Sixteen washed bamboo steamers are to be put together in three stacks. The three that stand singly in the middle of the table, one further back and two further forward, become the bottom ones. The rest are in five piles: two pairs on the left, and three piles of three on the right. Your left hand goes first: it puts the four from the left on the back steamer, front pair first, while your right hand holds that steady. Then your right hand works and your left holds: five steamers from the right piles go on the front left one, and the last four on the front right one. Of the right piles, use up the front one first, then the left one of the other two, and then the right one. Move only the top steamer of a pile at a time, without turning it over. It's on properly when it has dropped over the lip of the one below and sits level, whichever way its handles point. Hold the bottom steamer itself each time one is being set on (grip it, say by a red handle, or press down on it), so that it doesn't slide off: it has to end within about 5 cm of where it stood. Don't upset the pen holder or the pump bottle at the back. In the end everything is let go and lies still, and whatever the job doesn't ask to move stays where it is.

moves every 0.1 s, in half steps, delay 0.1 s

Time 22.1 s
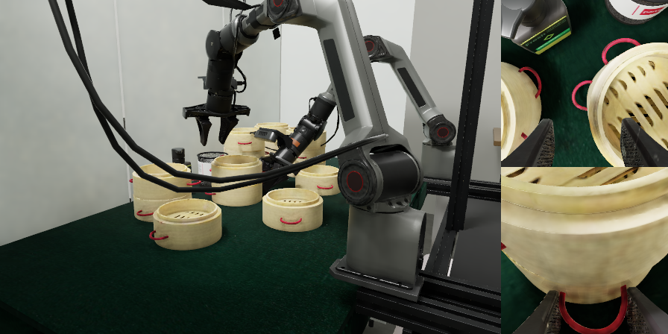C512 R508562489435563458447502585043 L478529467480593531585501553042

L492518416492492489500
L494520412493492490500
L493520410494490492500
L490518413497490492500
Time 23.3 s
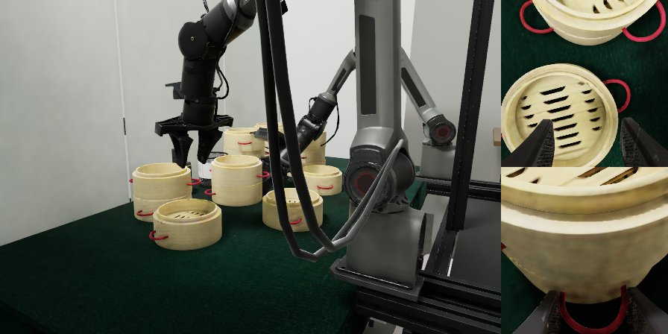C512 R508562489435563458447502585043 L473534423480595522571498570042

L495514444500490500500
L496512451500490500500
L498512454500492500500
L497512452499492498500
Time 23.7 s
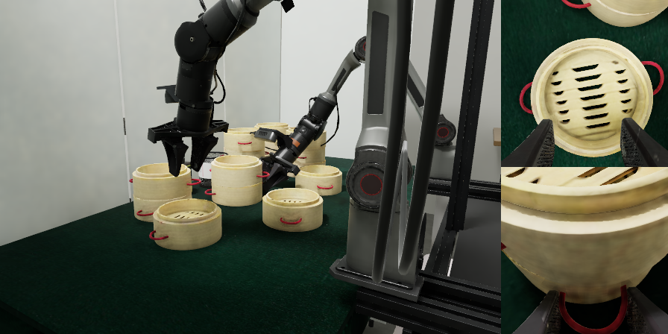C512 R508562489435563458447502585043 L472535414477595521567499575042

L498512457499492498500
L499512466499494498500
L500510473500494497500
L500510477
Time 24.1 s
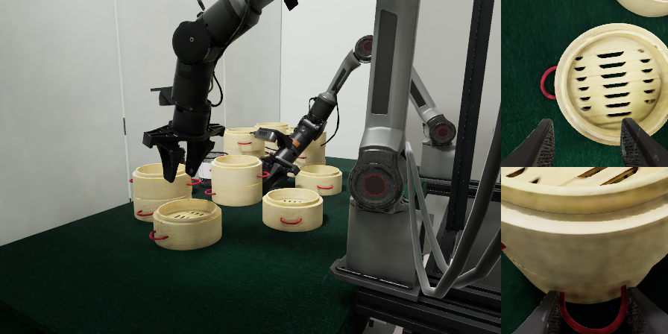C512 R508562489435563458447502585043 L471536408475595520563500578042

L502508479500496497500
L503510480
L503510480500496500500
L501510482
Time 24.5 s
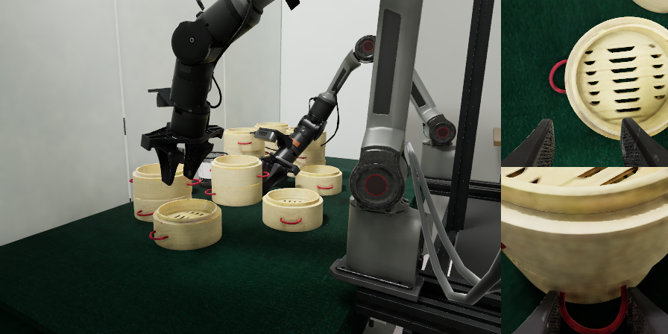C512 R508562489435563458447502585043 L470536405475595519562500579042

L503508488
L501506492
L504506495
L503508498
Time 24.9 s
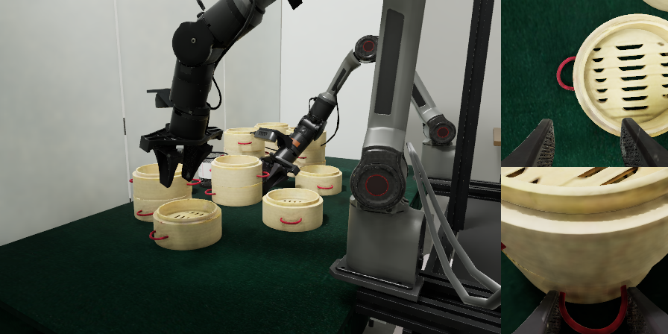C512 R508562489435563458447502585043 L470536403473594519560501580042

L503506498
L503506498
L505508496
L505508496
L503508498
L503506498
L503506498
L503506498
L503506498
L503506498
L504506499
L504506499
L504506499
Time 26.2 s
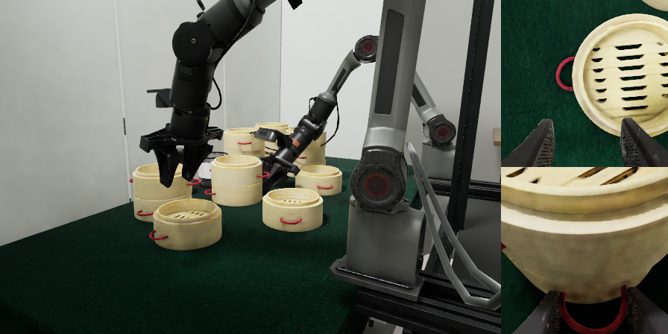C512 R508562489435563458447502585043 L470536403474594520561501579042

L503506498
L503506498
L503506498
L504506499
L504506499
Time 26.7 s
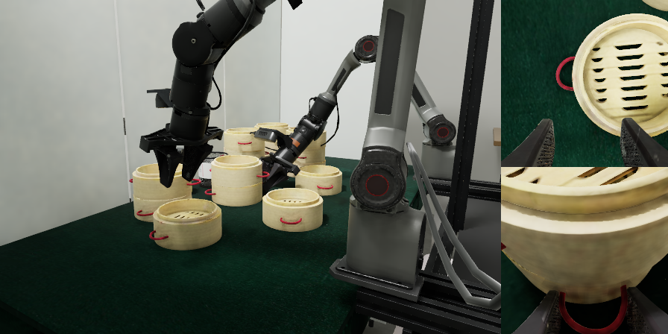C512 R508562489435563458447502585043 L470536403474594520561500579042

L503504500
L502504499
hold
hold
L502504499
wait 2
L497514502
L492526506
L480548510
L470566513
L474554512
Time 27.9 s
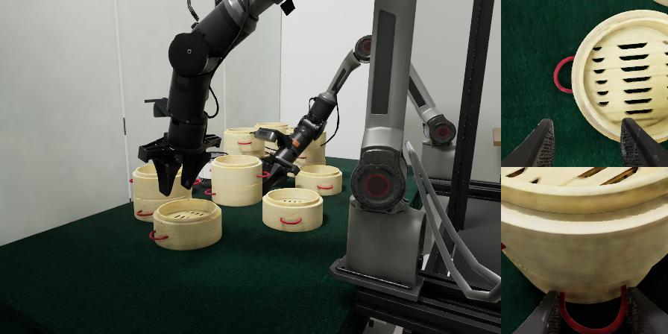C512 R508562489435563458447502585043 L468543404476595519561500579042

L472558513
L471564514
L474550512
L478544511
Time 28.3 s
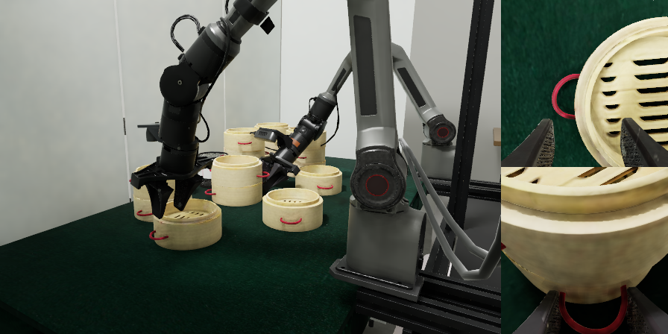C512 R508562489435563458447502585043 L465554406476595519561499580042

L481540512
L483534510
L487524510
L490510507
